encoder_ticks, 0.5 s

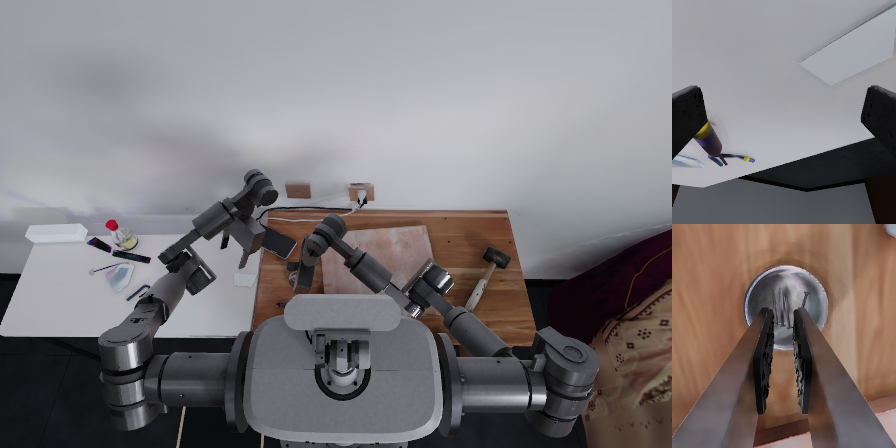R joints 150 -116 -134 -56 32 97 -27, 396 148 32, 11 25 -96, 99 -12 8, 10. L joints -135 -83 145 -81 -46 132 -11, 452 371 78, -36 35 -87, -71 -71 0, 93. Camera -123 -4 1251, 51 3 -86, 2 -100 -2
3756,730,523,1412,2409,3154,1744,10,510,1105,3699,1131,1527,3551,1923,93

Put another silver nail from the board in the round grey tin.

3784,752,551,1356,2426,3245,1761,13,510,1109,3700,1132,1528,3551,1927,94
